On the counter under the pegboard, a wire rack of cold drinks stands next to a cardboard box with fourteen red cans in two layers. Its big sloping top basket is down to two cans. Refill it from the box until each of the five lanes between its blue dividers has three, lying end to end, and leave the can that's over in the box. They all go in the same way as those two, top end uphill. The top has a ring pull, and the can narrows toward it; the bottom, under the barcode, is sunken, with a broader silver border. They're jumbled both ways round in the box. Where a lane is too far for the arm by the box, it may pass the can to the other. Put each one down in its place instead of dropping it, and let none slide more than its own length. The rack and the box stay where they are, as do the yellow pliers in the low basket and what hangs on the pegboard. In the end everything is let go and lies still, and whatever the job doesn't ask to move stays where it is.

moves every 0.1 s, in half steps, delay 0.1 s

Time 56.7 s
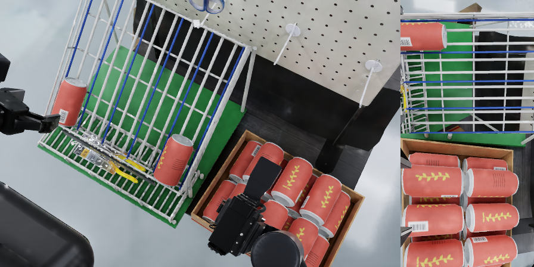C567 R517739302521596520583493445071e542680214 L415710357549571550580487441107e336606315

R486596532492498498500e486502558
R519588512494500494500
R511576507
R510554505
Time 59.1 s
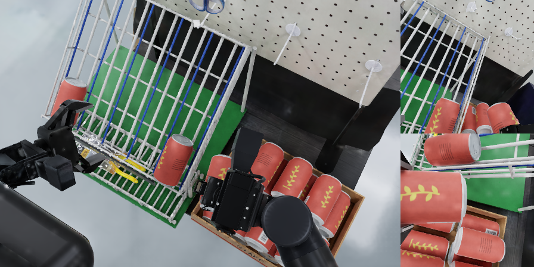C567 R502720312477590537595529486064e550668226 L454700337579536550501580440107e332649309

R447426532516456530490 L552492471531550512500
R438426537499458522490 L551492476531552512500
R434430538483458510490 L547494481531552512500
R439446539475468497490 L539492488527542509500
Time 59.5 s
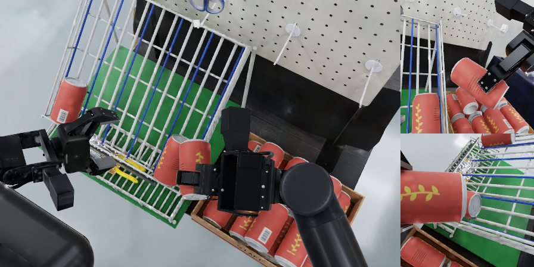C567 R489708316456586524590543510064e549662238 L463699331590535528477589460107e334650311

R454464532470478485490 L534492491521536508500
R473482521475486485490 L525492492514526503500
R484488517483492487490 L516494500510516501500
R499492510493498492490 L509498499505508501500
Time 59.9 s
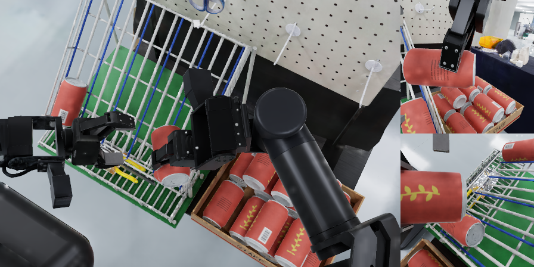C567 R482704320461592503592538513064e543652257 L468697329592536513468592476107e336652313

R499494505 L504500502
R501494502
R498494501
R498494501
R499494503
R501496502
R501496502
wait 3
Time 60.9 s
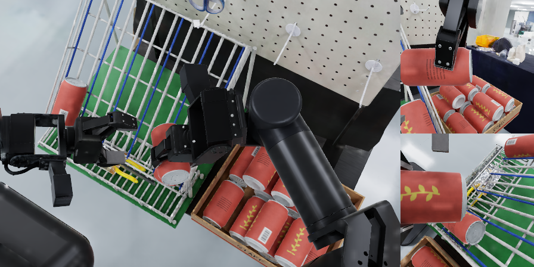C567 R482703321462593502592537513064e542650260 L469697329592536513467592477107e337653313

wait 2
L517508501498500501481
L534516503498498501481
L554520505499496498485
L562524507
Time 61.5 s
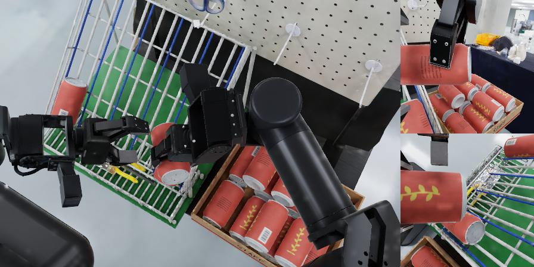C567 R482703321462593502592537513064e542650260 L475700330592537514467591477087e341660313

L555520506
L542512507
L522506505
L507500503
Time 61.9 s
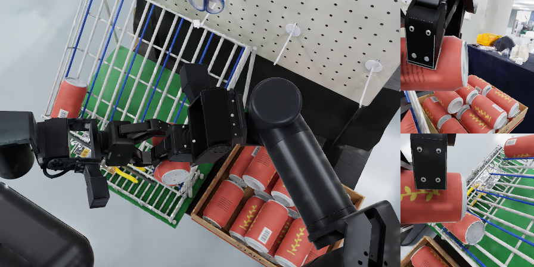C567 R482703321462593502592537513064e542650260 L483704331592536514468592476087e348669313

hold
hold
hold
L499500503500500500460
L501500502500500500460
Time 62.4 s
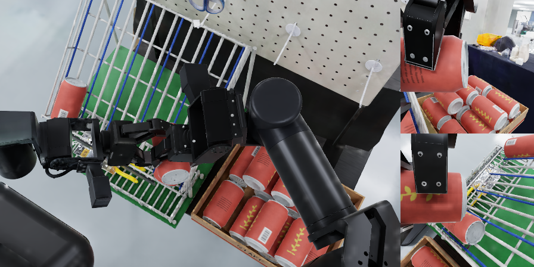C567 R482703321462593502592537513064e542650260 L483704331592536514468592476079e349670313

L501500502500500500460
L500500500500500500460
L500500500500500500460
L500500500500500500460
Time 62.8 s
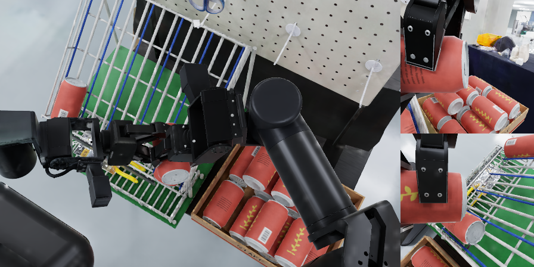C567 R482703321462593502592537513064e542650260 L483704331592536514468592476064e349670313

R500500500500500500514
R500500500500500500514
R500500500500500500513
R502502499499500498505 L500496500
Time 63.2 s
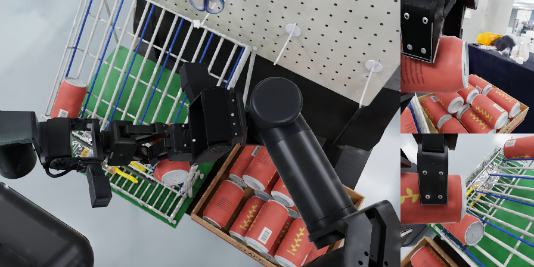C567 R482703321462592503592537513076e542649260 L483704331592537514467591476064e349670313

R504494500 L498496501
R509484499
R518464499 L491498508493496497490
R525450499 L481498514487492494490
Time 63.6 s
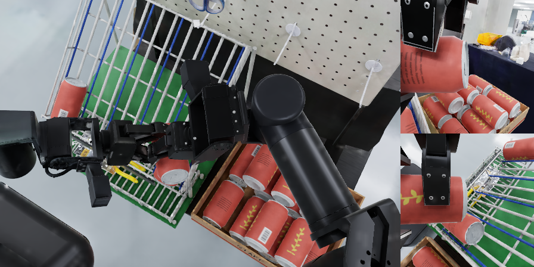C567 R483699321462592502592538513077e544646259 L483704331592536514468591474064e347668313

R544454504504506495500e530448484 L457502533476482491490
R559464509509514492500e536454471 L438504544468474489490
R574488514512522488500 L425506554463468490490
R571508513513524487500 L423506554461466489490
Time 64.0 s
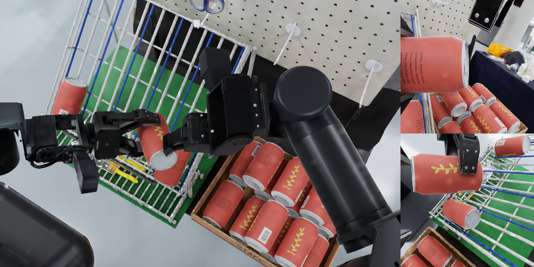C567 R494691323467594511594533507077e549640254 L472704340592532522483584449064e341662311

R568524512513526487500 L423506554461462489490
R566532512513528487500 L424504553462460491490
R560542510509528488500 L425504550463460492490
R555550509505528485500 L428504551465458493490
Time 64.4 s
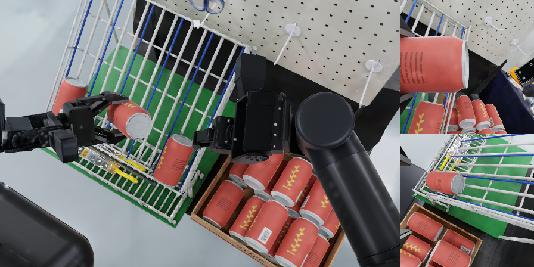C567 R509697326480595525597523490077e554643246 L456705352585534539508565425064e334651310

R549558508501528483500 L430504547465456493490
R545564505500526484500 L432504546464454494490
R540570504495526484500 L435502547466454497490
R535576500492526484500 L436500546467452499490
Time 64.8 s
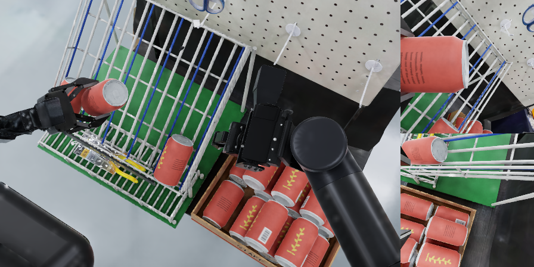C567 R520710329500596528595509469077e554649243 L440706363567546558543539419064e332639312

R529578501490524483500 L438498544468450501490
R525580499490522483500 L441498545468450501490
R523580503492520486500 L446494547469448503490
R523580500491518489500 L447492548470446504490
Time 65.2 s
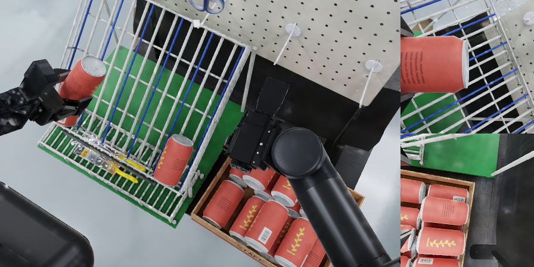C567 R525723330513596523590498456077e551654245 L428708369545562565569523431064e332635314

R522576501491516489500 L457496552473450502490
R519574500492514491500 L461502556476452503490
R513564499494508494500 L476520561482462501490
R512556500496504498500 L494530564489474497490
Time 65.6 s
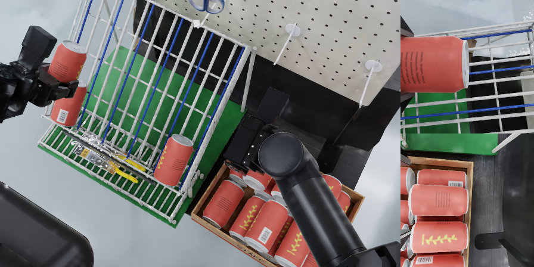C567 R529737331521596517585491448077e547658248 L419711379520575562587515453064e335644314

R507540500 L503532547493486497490
R505530497 L509526534
R502518496 L507512519
R501510497 L504502507
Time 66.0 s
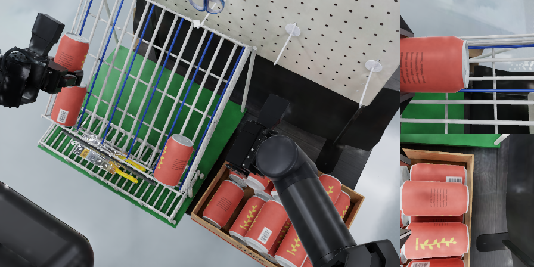C567 R531742332521596517584490447077e545660250 L420717385517577561590513458064e339654315

R499504498 L500498504
R498504497
R500504496
R500504496
R499504498
hold
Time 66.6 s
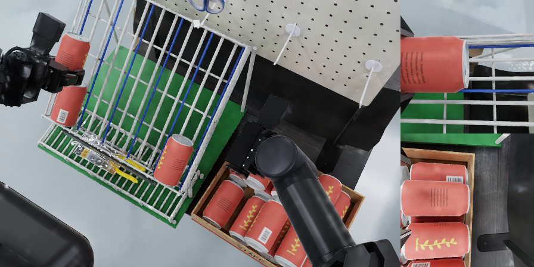C567 R531742332521596516584490447077e544660250 L420717386517577561590513458064e340655315

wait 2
R504514502502502496493 L504510507499502498490
R506528506505502492493 L507520515498504497490
R507550503503500493494 L508534521495504496490
R509564506503500493500 L511540526
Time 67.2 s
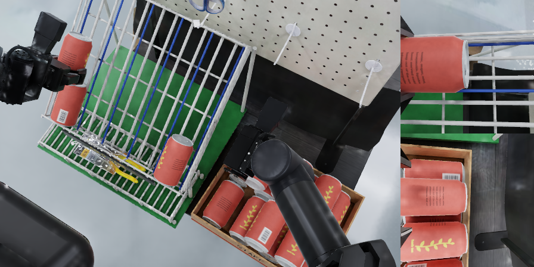C567 R532748333525595519584488446071e543662250 L421721389521577560589510456064e342657316

R512562504 L510540524
R508556502 L512536521
R511538503 L508526514
R507528500 L506516510
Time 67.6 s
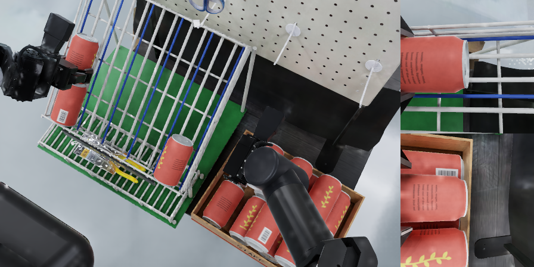C567 R534759334527594520583487446071e538665253 L423728393521578559589510456064e346662317

R503514501 L503508505
R500506500
hold
hold
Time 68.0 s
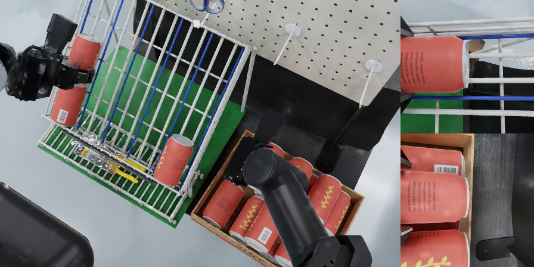C567 R534760334527594519583487446071e537666254 L423729394521578559589510456064e347663317

hold
R501498502500500500460 L502500499499502498514
R500498500500500500460 L502498499500502500507
R500498500500500500460 L494492494500500500505
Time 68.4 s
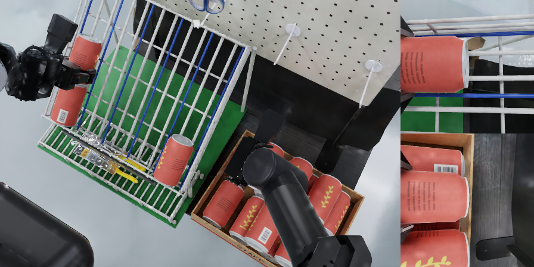C567 R535760334527594519583487446064e537666253 L424729394522578559589509455071e346662317

R500498500500500500460 L491488485
R498478501500500500460 L485478472
R497460502 L482470459
R499418510 L478458448
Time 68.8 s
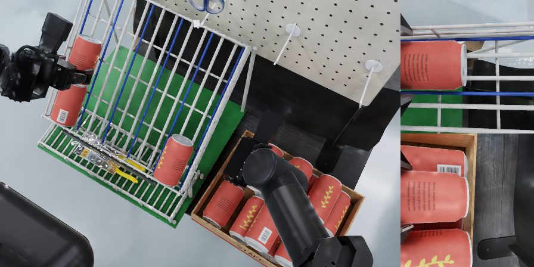C567 R533756333527595518583486446064e540664252 L421722388522577559589508456071e340655315

R499386514 L475452440501502502500
R485374518515494502490 L484452439507502500500
R472378515525488503490 L493456441511502498500
R455396506535482504490 L501470448510502497500
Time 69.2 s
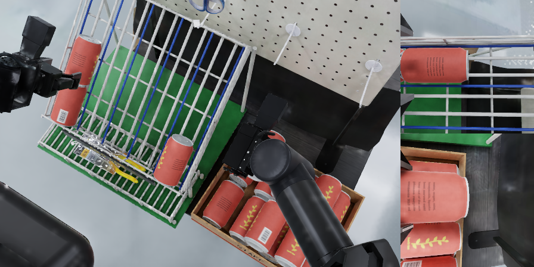C567 R530736334525593526585491449064e547660246 L420711379524573564590509457070e334644314

R443406506544478506490 L503478458511502498500
R432420499549476508490 L502488468509502499500
R429428499551474507490 L502494476504502500500
R417436499548478506490 L498502485
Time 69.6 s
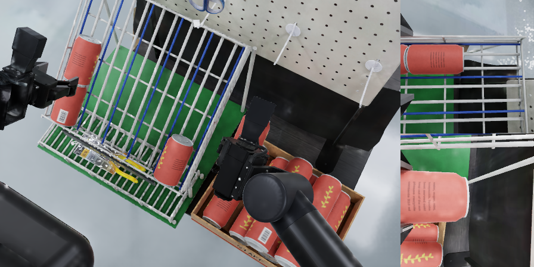C567 R518720335514579560593510465064e553660234 L421707374525568569590510457070e332635314

R409438501546484503490e493534457 L498506492
R390448508537496496490e468556501 L497506495
R382460513528508492490 L500506496
R376480523516520488490 L500506496
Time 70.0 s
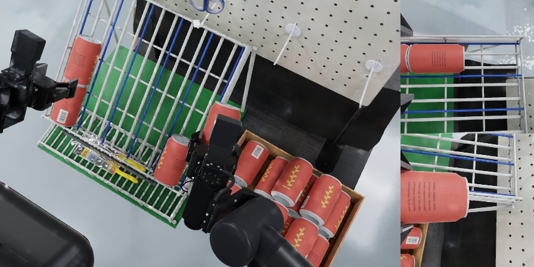C567 R499709338516559579595514471064e547668233 L420707374525568569590510457070e332634314

R389502530504530484490 L498506497
R425526538498526485490 L498504497
R463542543495522484490 L499502498
R504542533496518486490
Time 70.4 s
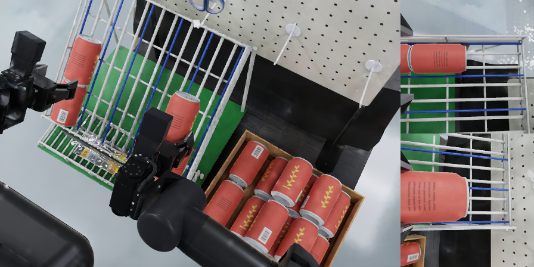C567 R484714345540555573588501452064e530678247 L420707373525568569590510457070e332634314

R507530524498508492490e467516511
R512514512e486512499
R506502506
R500492504
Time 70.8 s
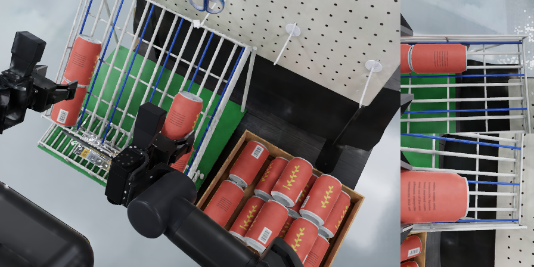C567 R485718347543555571587498450064e525680249 L420707373525568569590510457070e332634314

R500492504
R502494503
R502494503
R501496502
hold
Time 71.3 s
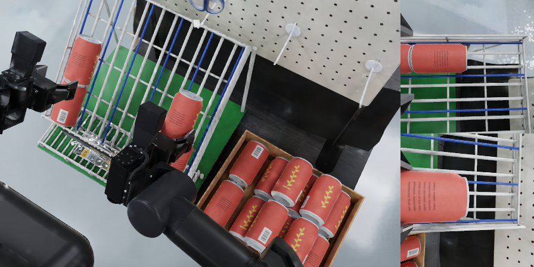C567 R485717348543555572586498450064e524680250 L420707373525568569590510457070e332634314

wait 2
R505506504498506497490
R510514508497512490490
R514526515494514487490
R516538518493514485490
R518544517495508491490
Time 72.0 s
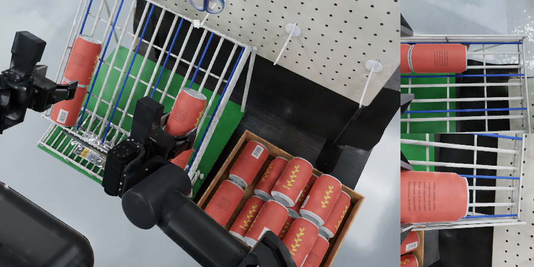C567 R488721351554553566581490442064e520681253 L420707373525568569590510457070e332634314

R518546517
R517534513e486512492
R510524508e486512492
R504514502
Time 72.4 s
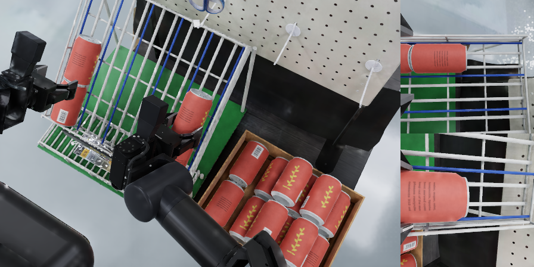C567 R491728354555553565580489441064e516682253 L420707373525568569590510457070e332634314

R503506501
hold
hold
hold
R500500500500500500514
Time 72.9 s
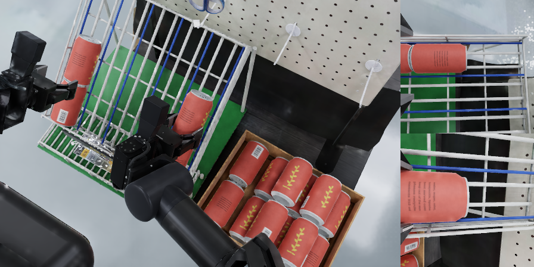C567 R491729354555553564580488441064e516683253 L420707373525568569590510457070e332634314

R499500498500500500506
R490486487500498500505
R478476476
R470458458505490509500
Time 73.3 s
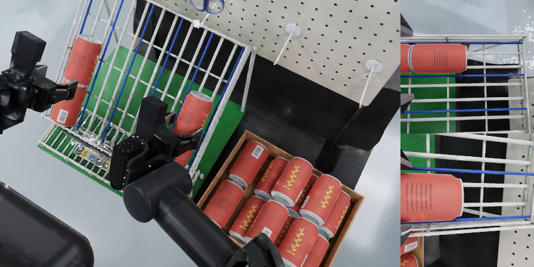C567 R488724351553553566581491442071e519683250 L420707373525568569590510457070e332634314

R465444442510482517500
R499462417497484523500e567508425
R527482402485488525500e573502412
R566506404473498521500
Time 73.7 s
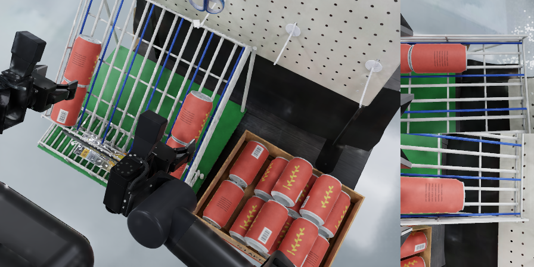C567 R488717337539561569587501450071e529682241 L420707373525568569590510457070e332634314

R581522409465502516500
R593530414462506511500
R594532413463506508500
R595532414461506509500
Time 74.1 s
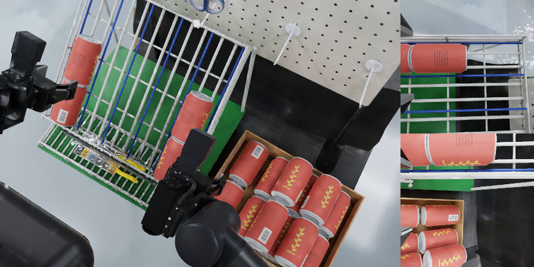C567 R504723319532581549586497448071e542677227 L420707373525568569590510457070e332634314

R595532414462506511500
R595534421464506510500
R594540424465506507500
R581554444473504505500e530458480
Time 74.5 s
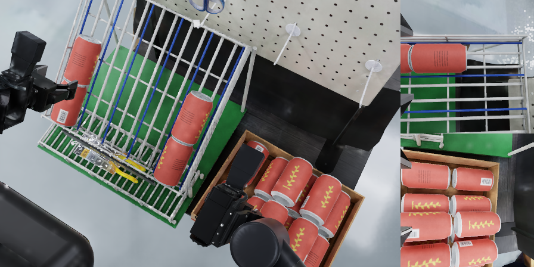C567 R522731302526593525585490447071e551669218 L420707373525568569590510457070e332634314

R567566460480504505500e518470491
R541560475485502502500
R525548487493500500500
R507526496
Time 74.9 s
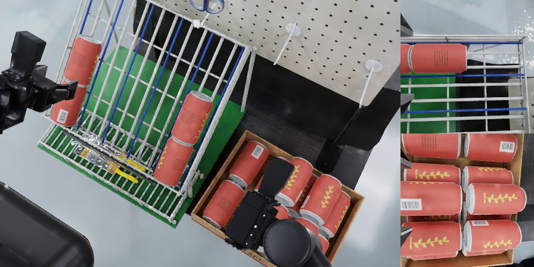C567 R531741298524596516584488447071e554665217 L420707373525568569590510457070e332634314

R502512492
R499506494
R499506494
R499506494
R498506492
R499504494
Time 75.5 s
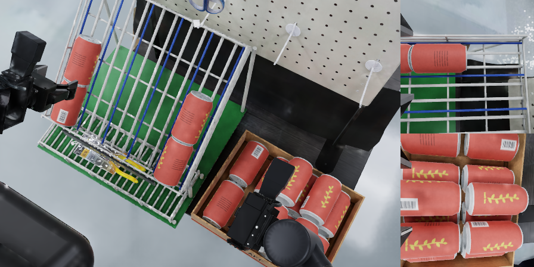C567 R532742297524596516584487447071e554665217 L420707373525568569590510457070e332634314

hold
hold
hold
R503516501
R507530503
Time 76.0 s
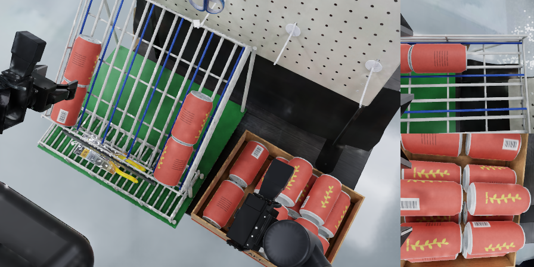C567 R532744297524596516584487447071e553666217 L420707373525568569590510457070e332634314

R509550504498502501500
R512560504
R512560504
R511552503
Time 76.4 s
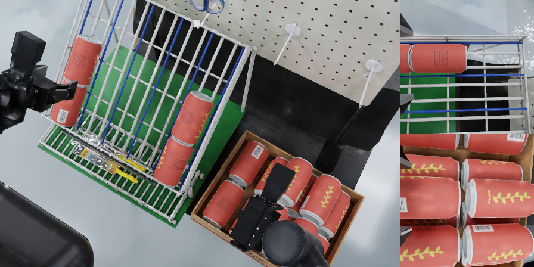C567 R534754298524596515584488447071e552668219 L420707373525568569590510457070e332634314

R507538503
R505528501
R501514502
R500506500
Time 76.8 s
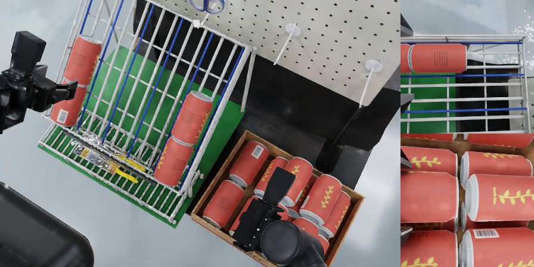C567 R536760299524596515584487447071e550670220 L420707373525568569590510457070e332634314

hold
hold
hold
R499500503500500500460
R498498501500500500460
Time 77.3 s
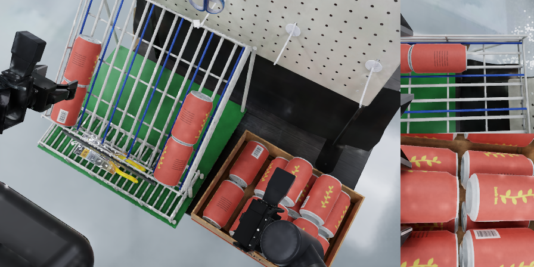C567 R535760299524596515584487447064e550670220 L420707373525568569590510457070e332634314

R500498500500500500460
R501498502500500500460
R499478503500500500460
R498460501
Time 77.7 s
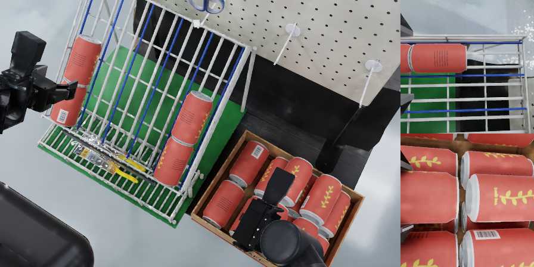C567 R535760298524596514584487447064e551669220 L420707373525568569590510457070e332634314

R499420510
R499388514
R488376535512498500490
R479378550520498502490
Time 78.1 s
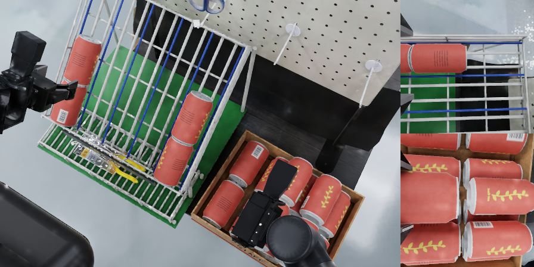C567 R532739300523596516584489447064e554665219 L420707373525568569590510457070e332634314

R463392569527496507490
R456404582532494506490
R447416590535492507490
R440420595537492510490e497494534
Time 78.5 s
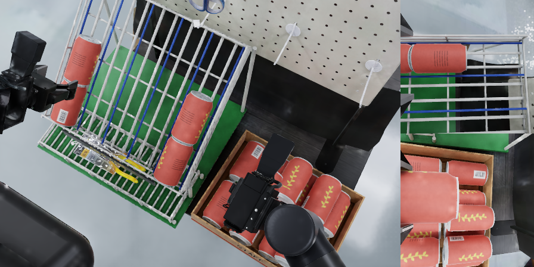C567 R524724313518592534586502450064e554663222 L420707373525568569590510457070e332634314

R441422596536494506490e493498542
R441422596535494500490
R434424596533496496490
R435422598531498493490
